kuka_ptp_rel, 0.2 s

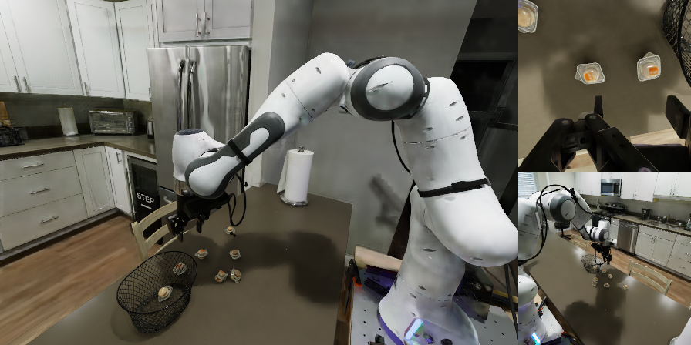R joints 10 28 2 -105 -7 137 34, 654 126 137, 9 -5 -99, 27 96 -3, 63. Camera 226 562 575, 39 -86 -34, -90 -44 8

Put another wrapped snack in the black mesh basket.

PTP_REL {A1 -3.12, A2 2.88, A3 1.27, A4 1.82, A5 -0.21, A6 -0.70, A7 -9.76}
GRIP(62.0)
